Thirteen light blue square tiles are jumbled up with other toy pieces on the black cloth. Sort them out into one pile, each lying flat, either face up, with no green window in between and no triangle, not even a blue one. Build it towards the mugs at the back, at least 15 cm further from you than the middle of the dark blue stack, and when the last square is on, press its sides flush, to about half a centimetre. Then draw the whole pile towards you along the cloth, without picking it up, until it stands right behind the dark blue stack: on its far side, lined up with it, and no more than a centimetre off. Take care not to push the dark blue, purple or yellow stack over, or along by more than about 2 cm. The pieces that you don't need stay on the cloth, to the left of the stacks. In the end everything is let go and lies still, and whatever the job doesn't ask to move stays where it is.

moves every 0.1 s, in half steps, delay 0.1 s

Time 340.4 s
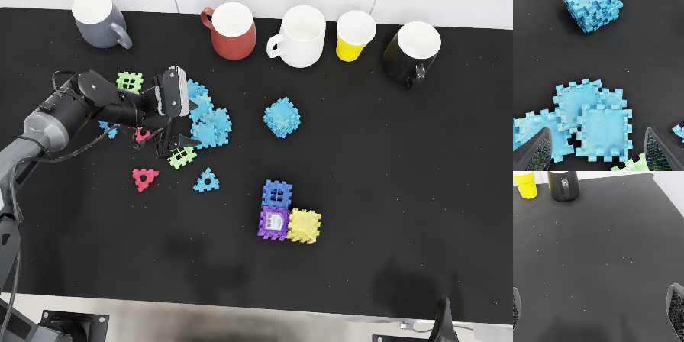C574 R575651248520544588597502477100 L472687331563577513510508401064

hold
hold
hold
L508516497499500492500
L516534495499502486500
L518548494499502486500
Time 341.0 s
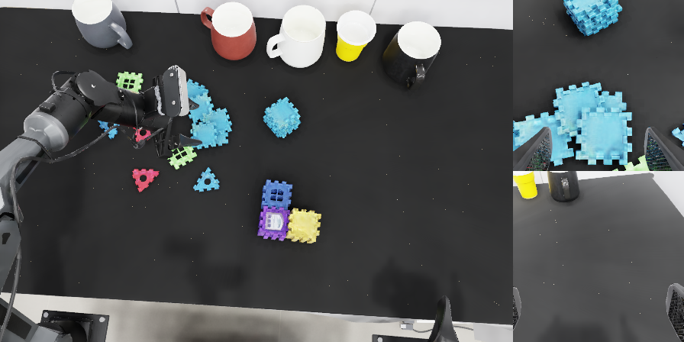C574 R575651248520544588597502477100 L473688330566574512510507401064

L514554497501500488500
L508548501501498494500
L506540503
L502526504
L500516500
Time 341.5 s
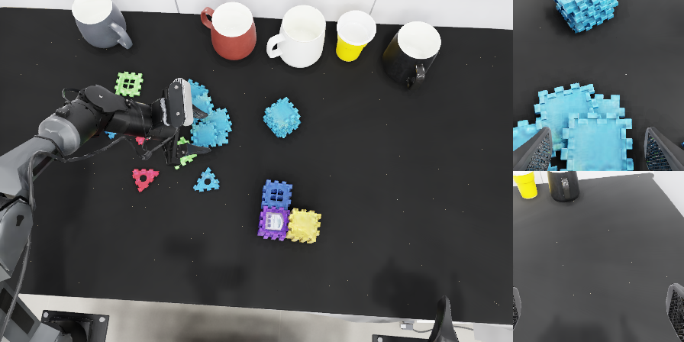C574 R575651248520544588597502477100 L475696330570570512510507401064

L498510498
L498508496
L498508496
L498508496
L498506498
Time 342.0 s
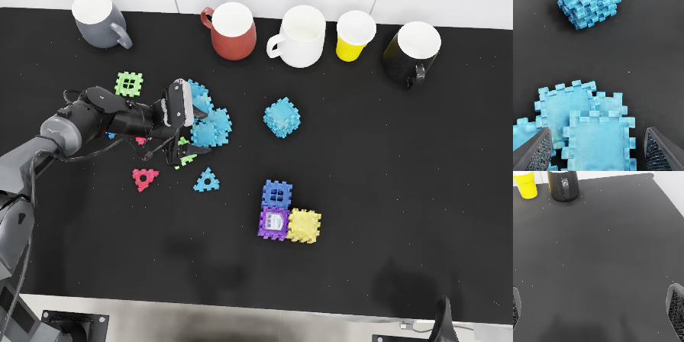C574 R575651248520544588597502477100 L475697330570571512510507401064

hold
hold
hold
L500500498500500500477
L500500498500500500477
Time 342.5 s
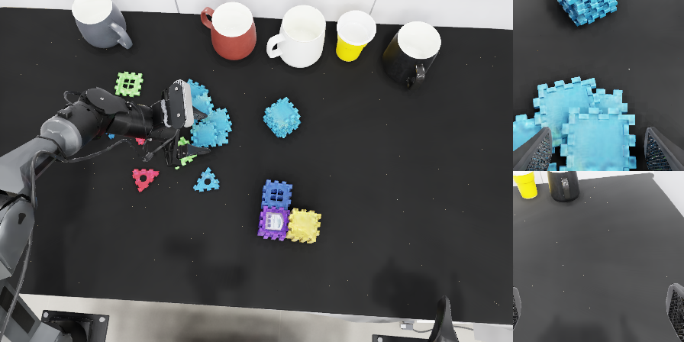C574 R575651248520544588597502477100 L475697330569571512511507401052

L500500500500500500487
L502498500500500500493
L500498500500500500493
L500498500500500500493
L502476500
L502454500
L531438509495480507490
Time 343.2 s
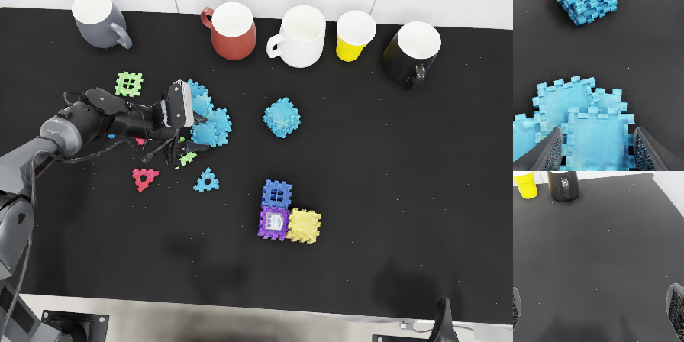C574 R575651248520544588597502477100 L475696330569571512511506401049

L564428518489460513490
L589440528486442519490
L593454534484432521490
L561470531491448515490
L549480530493454513490
